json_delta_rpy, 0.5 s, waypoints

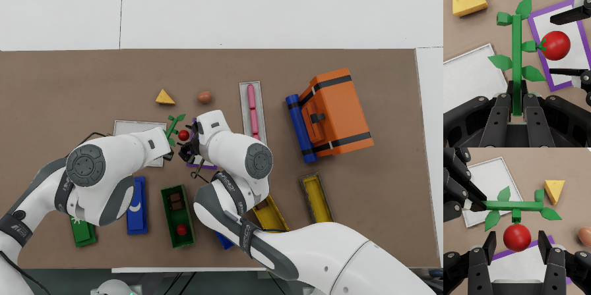R 580 109 130, 29 57 -77, 90 -44 1, 57. L 553 179 138, 24 -12 -96, -44 -90 0, 11. Camera 450 -11 870, 12 1 -99, -1 -100 -1

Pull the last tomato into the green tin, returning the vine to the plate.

{"right": {"position": {"x": -1.5, "y": -1.5, "z": -0.9}, "rotation": {"roll": 0.0, "pitch": 0.3, "yaw": 0.0}, "grip": 0.61}, "left": {"position": {"x": 0.0, "y": 0.1, "z": 0.0}, "rotation": {"roll": 0.0, "pitch": 0.0, "yaw": 0.1}, "grip": 0.00}}
